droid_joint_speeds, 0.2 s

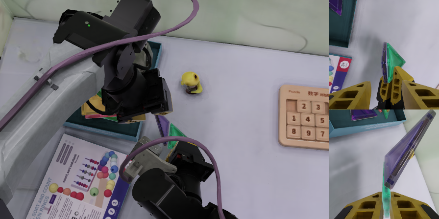R joints 59 85 30 10 41 -28, 263 -7 78, 84 12 -53, 52 -42 74, 5. L joints -22 101 87 -70 18 -38, 300 49 150, -2 -33 -94, 25 -91 32, 32. Camera 56 -2 817, 35 4 -94, 11 -99 0

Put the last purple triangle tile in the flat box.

[0.00, 0.00, 0.00, 0.00, 0.00, 0.00, 1.00, -0.02, -0.01, -0.22, 0.23, 0.05, -0.05, 0.66]
